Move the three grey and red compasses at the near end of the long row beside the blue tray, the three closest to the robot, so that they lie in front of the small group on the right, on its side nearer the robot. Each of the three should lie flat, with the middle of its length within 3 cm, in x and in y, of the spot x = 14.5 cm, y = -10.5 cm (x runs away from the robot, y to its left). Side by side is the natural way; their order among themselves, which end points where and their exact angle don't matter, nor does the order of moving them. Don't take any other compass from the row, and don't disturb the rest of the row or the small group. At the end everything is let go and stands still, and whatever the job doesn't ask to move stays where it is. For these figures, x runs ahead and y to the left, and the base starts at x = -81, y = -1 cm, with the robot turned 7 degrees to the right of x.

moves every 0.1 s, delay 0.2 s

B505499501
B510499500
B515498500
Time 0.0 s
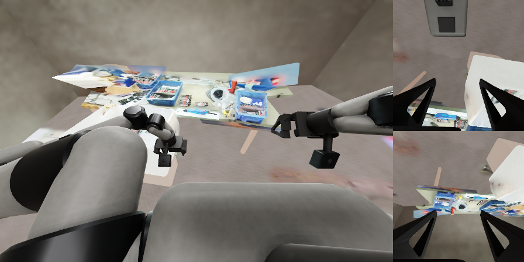C546 R578569316498583556400498499089e619562230 L475615320503600499400503501090e411553264

B518498500
B519497500
B519497500
B519497500
B519497500
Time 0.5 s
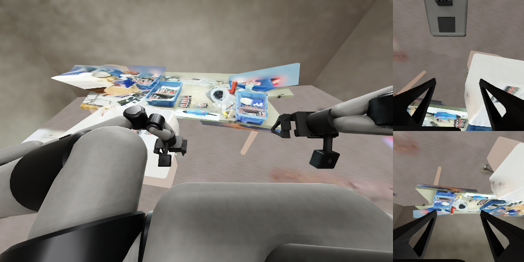C546 R578569316498583556400498499089e618562229 L475615320503600499400503501090e411553263

B519497500
B519497500
B519497500
B519497500
B519497500
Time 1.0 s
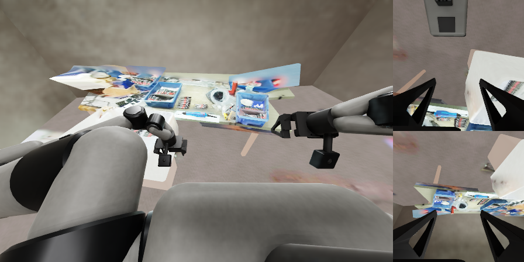C546 R578569316498583556400498499089e618562229 L475615320503600499400503501090e411553263

B519497500
B519497500
B519497500
B519497500
B519497500
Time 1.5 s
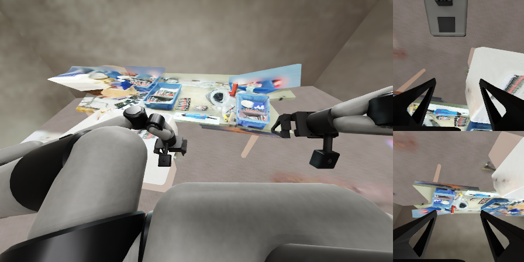C546 R578569316498583556400498499089e618562229 L475615320503600499400503501090e411553263

B519497500
B519497500
B519497500
B518497500
B518497500
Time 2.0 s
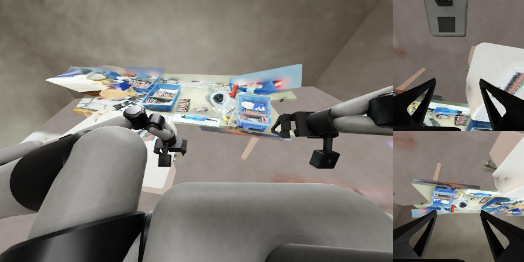C546 R578569316498583556400498499089e618562229 L475615320503600499400503501090e411553263

B518497500
B519497500
B519497500
B519497500
B519497500
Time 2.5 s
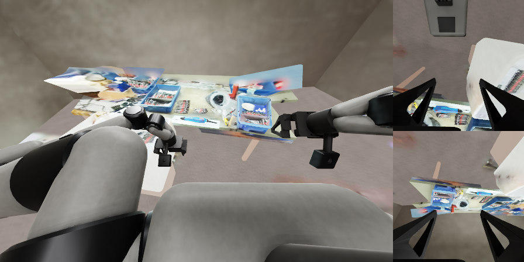C546 R578569316498583556400498499089e618562229 L475615320503600499400503501090e411553263

B519497500
B519497500
B519497500
B519497500
B519497500
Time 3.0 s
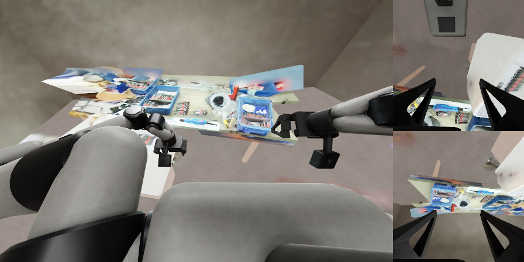C546 R578569316498583556400498499089e618562229 L475615320503600499400503501090e411553263

B519497500
B519497500
B519497500
B519497500
B519497500
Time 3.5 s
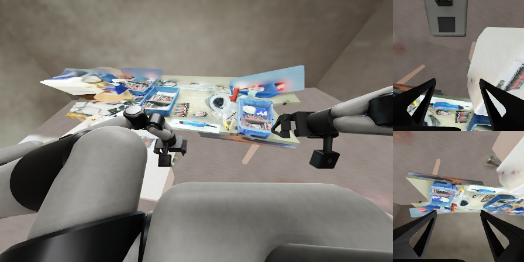C546 R578569316498583556400498499089e618562229 L475615320503600499400503501090e411553263

B519497500
B519497500
B519497500
B519497500
B519497500
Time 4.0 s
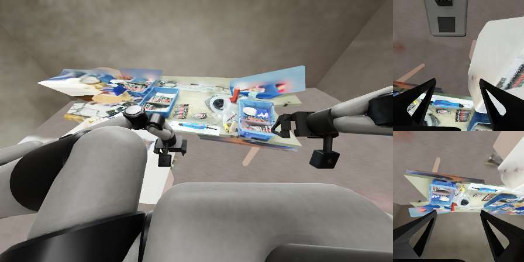C546 R578569316498583556400498499089e618562229 L475615320503600499400503501090e411553264

B519497500
B519497500
B518497500
B518497500
B518497500
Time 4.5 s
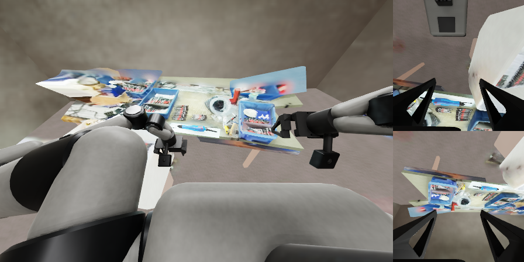C546 R578569316498583556400498499089e618562229 L475615320503600499400503501090e411553263

B519497500
B519497500
B519497500
B519497500
B519497500
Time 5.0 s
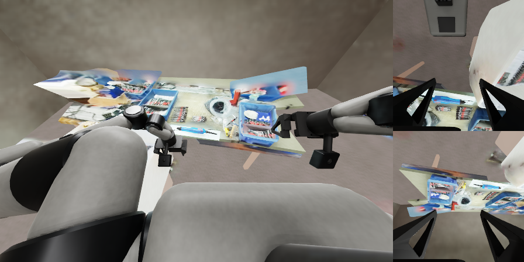C546 R578569316498583556400498499089e618562229 L475615320503600499400503501090e411553263

B519497500
B519497500
B519497500
B519497500
B519497500
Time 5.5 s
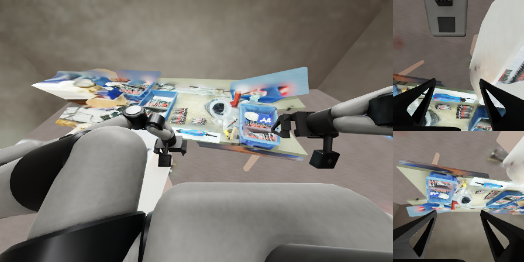C546 R578569316498583556400498499089e618562229 L475615320503600499400503501090e411553263

B519497500
B519497500
B519497500
B519497500
B519497500
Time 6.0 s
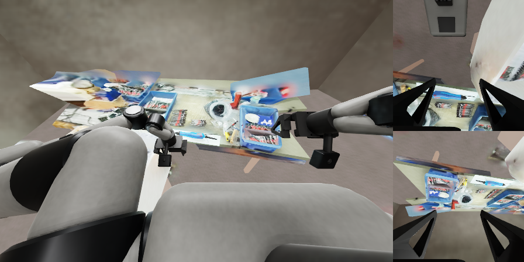C546 R578569316498583556400498499089e618562229 L475615320503600499400503501090e411553264

B519497500
B519497500
B519497500
B519497500
B519497500
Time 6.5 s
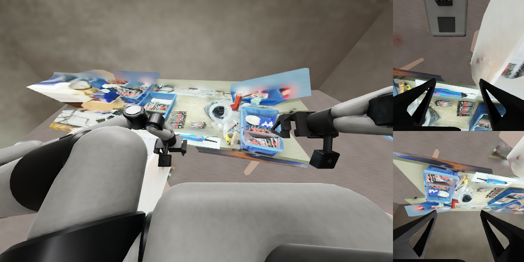C546 R578569316498583556400498499089e618562229 L475615320503600499400503501090e411553263

B518497500
B518497500
B518497500
B519497500
B519497500
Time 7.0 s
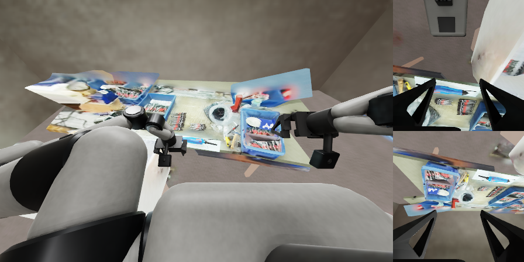C546 R578569316498583556400498499089e618562229 L475615320503600499400503501090e411553264

B519497500
B519497500
B519497500
B519497500
B519497500
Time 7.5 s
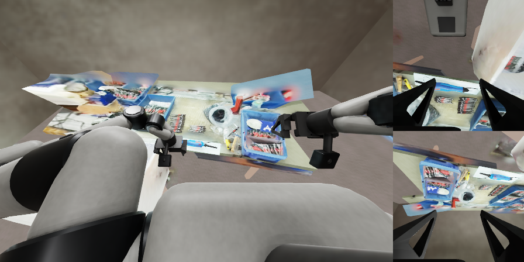C546 R578569316498583556400498499089e618562229 L475615320503600499400503501090e411553264

B519497500
B519497500
B519497500
B519497500
B519497500
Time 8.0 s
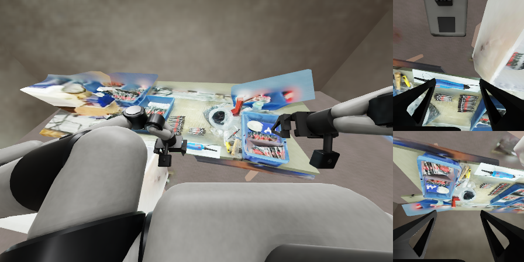C546 R578569316498583556400498499089e618562229 L475615320503600499400503501090e411553263

B519497501
B519497500
B519497500
B519497500
B519497500
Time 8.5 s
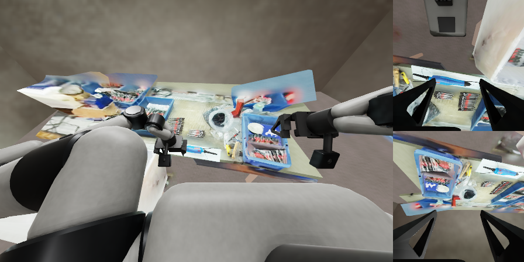C546 R578569316498583556400498499089e618562229 L475615320503600499400503501090e411553263

B519497500
B519497500
B519497500
B519497500
B519497500
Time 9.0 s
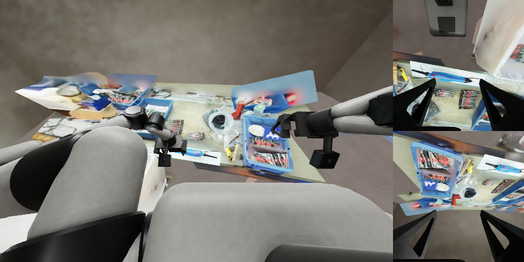C546 R578569316498583556400498499089e618562229 L475615320503600499400503501090e411553263

B519497500
B518497500
B518497500
B518497500
B519497500
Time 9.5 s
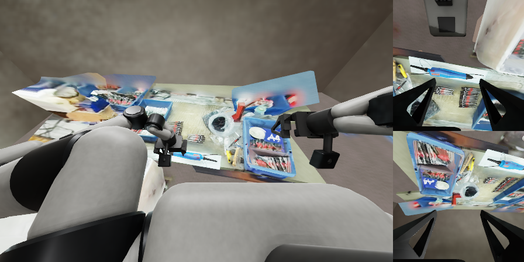C546 R578569316498583556400498499089e618562229 L475615320503600499400503501090e411553264

B519497500
B519497500
B519497500
B514498500
B509498500
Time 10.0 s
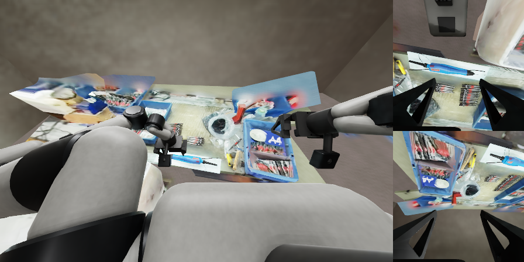C546 R578569316498583556400498499089e618562228 L475615320503600499400503501090e411553263

hold
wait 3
L500500502500499500500e500500500
L501501506500495499500e501501501
L502503513499489497500e502504503
L502505521499484496500e504506505
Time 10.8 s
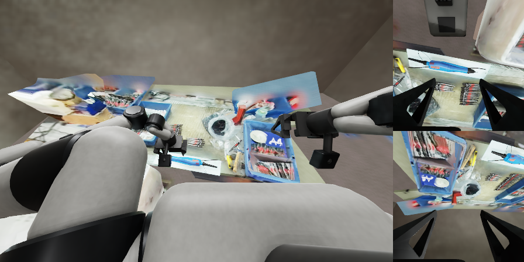C546 R578569316498583556400498499089e618562229 L475615321503600498400503496090e411554264

L504506527498480495500e505507507
L504507531498477495500e506508509
L502508536498474495500e507509510
L500511538498471495500e508510512
L498514539498470496500e510510513
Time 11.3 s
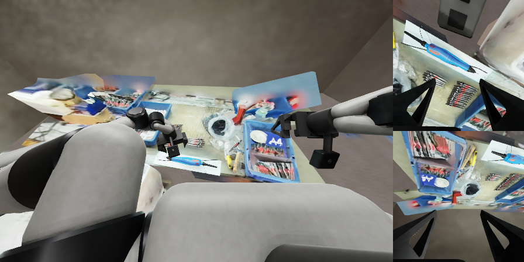C546 R578569316498583556400498499089e618562229 L475621336512599497411509456090e414557268

L497516539497470497500e511509515
L495518538497469498500e512508516
L492519536498469499500e513507516
L490520532498471501500e513507516
L488521528498472503500e514506517
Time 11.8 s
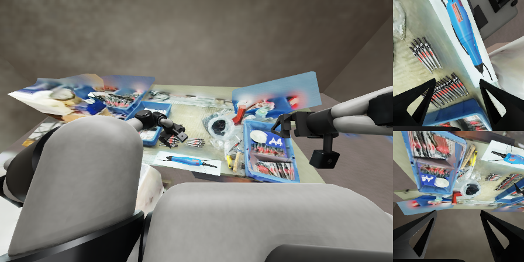C546 R578569316498583556400498499089e618562229 L470632353516599499450507414090e420562275

L489519524498474504500e514504517
L488518520499476505500e514503516
L487515517499479506500e513502515
L487513513499482506500e512501514
L489509510500484506500e511500512
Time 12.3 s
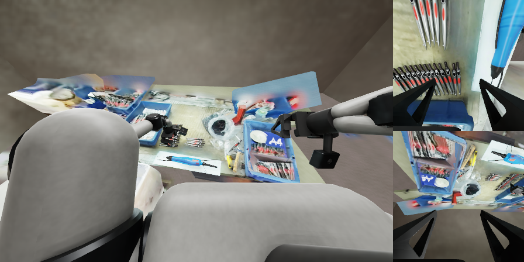C546 R578569316498583556400498499089e618562229 L463642362508600499489500401090e425564281

L491506508501487505500e509499509
L494504506501492504500e507499507
L497501504500495502500e504499505
L500499503e502500503
L501498503
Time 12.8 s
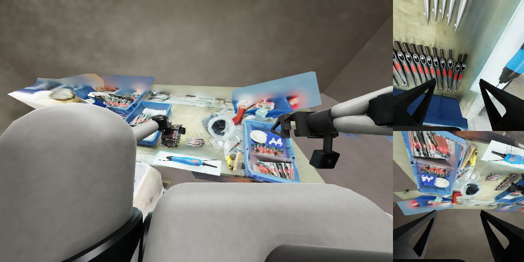C546 R578569316498583556400498499089e618562229 L458646364500600499510499400090e429564285

hold
hold
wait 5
L498502498500504500460
L497503497500507500460
L496504497500507500460
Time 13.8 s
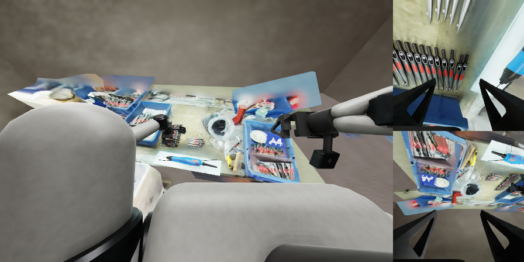C546 R578569316498583556400498499089e618562229 L459646365500600500508500400074e430564286

L494504497500504501478
L494504496500504501494
L495505496500505500500
L495505495500506500500
L495506495500505501500
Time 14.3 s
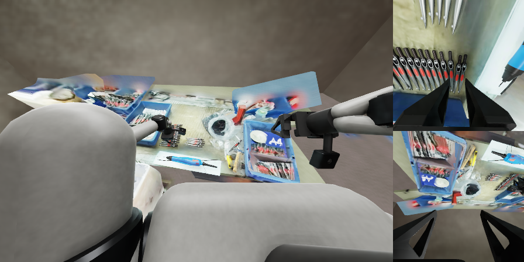C546 R578569316498583556400498499089e618562229 L458647364501600500497500400031e429563285

L495506496
L497507496
L498508497
L499506497
L500506498
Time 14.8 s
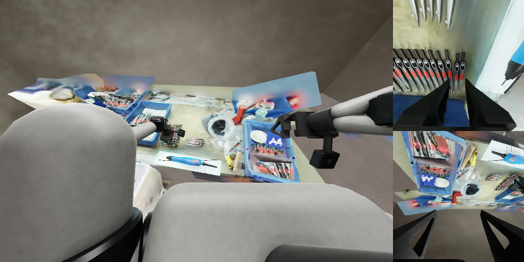C546 R578569316498583556400498499089e618562229 L456649364499600500495500400031e428563285

L500506498
L501507498
L502505498
L502503499
L502502499
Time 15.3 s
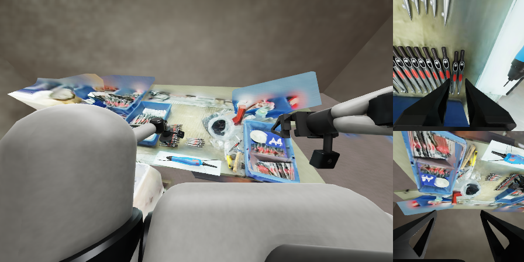C546 R578569316498583556400498499089e618562229 L456651363499600500495500400031e429564284

L501502499
L501502499
L501502499
L501502499
hold
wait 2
